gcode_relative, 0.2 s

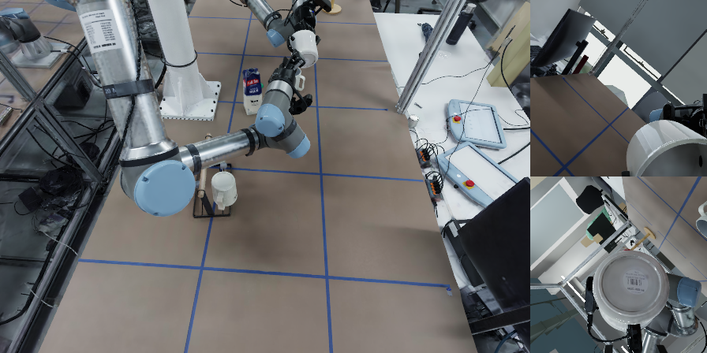R 448 -234 391, 18 98 0, -67 12 -73, 40. L 520 -109 343, 15 -95 -29, -73 -30 61, 6. Camera 413 -1071 916, -3 57 -82, 100 6 0

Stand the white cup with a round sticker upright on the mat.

T1 G91 G1 X0.2 Y0.1 Z0.5 A0.0 B0.0 C0.0 S39.7
T2 G91 G1 X0.0 Y0.0 Z0.0 A0.0 B0.0 C0.0 S0.3
